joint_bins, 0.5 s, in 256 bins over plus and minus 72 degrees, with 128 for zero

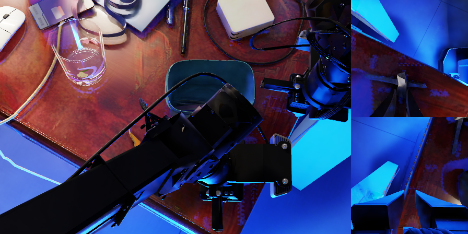R joints 10 124 104 -69 1 20, 417 -228 48, 0 -1 -100, 18 98 -1, 15. L joints -48 131 102 -38 14 43, 322 -119 21, 6 -45 -89, -100 4 -8, 12. Camera 159 -5 689, 36 -3 -93, 1 -100 4

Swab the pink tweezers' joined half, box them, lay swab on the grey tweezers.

128 128 128 128 128 128 41 128 128 128 129 128 130 28
